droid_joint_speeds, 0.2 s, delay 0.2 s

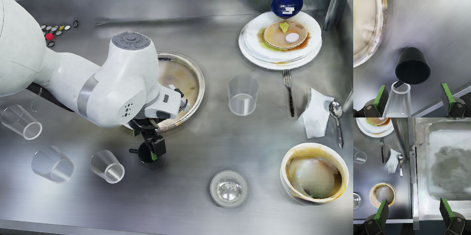R joints -3 -64 -7 -160 -3 125 -7, 346 -361 404, 49 0 -87, 1 -100 0, 87. L joints 5 -2 -19 -156 15 148 21, 368 236 81, -5 16 -99, -73 -68 -7, 87. Camera 0 -1 721, 57 21 -79, 13 -98 -17

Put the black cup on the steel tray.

[0.00, 0.00, 0.00, 0.00, 0.00, 0.00, 0.00, 0.00, 0.00, 0.00, 0.00, -0.01, 0.00, 0.01, 0.01, 0.00]
